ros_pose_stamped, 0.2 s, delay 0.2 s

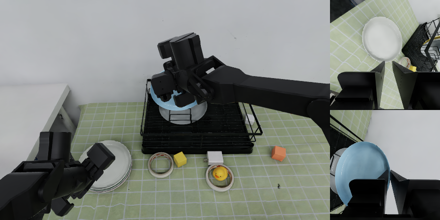R 522 29 294, 86 29 -42, 37 23 90, 3. L 272 259 138, 47 -15 -87, 56 -71 43, 16. Camera 27 56 663, 67 -1 -74, -6 -100 -4
right_pose: {position: {x: 0.5220, y: 0.0286, z: 0.2944}, orientation: {x: 0.457, y: 0.710, z: 0.420, w: 0.334}}
right_gripper: {position: 0.0027}
left_pose: {position: {x: 0.2719, y: 0.2587, z: 0.1376}, orientation: {x: 0.903, y: 0.343, z: 0.202, w: 0.161}}
left_gripper: {position: 0.0163}

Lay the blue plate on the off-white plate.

right_pose: {position: {x: 0.4999, y: 0.0299, z: 0.3191}, orientation: {x: 0.523, y: 0.698, z: 0.420, w: 0.250}}
right_gripper: {position: 0.0000}
left_pose: {position: {x: 0.2645, y: 0.1970, z: 0.1728}, orientation: {x: 0.867, y: 0.338, z: 0.285, w: 0.231}}
left_gripper: {position: 0.0173}
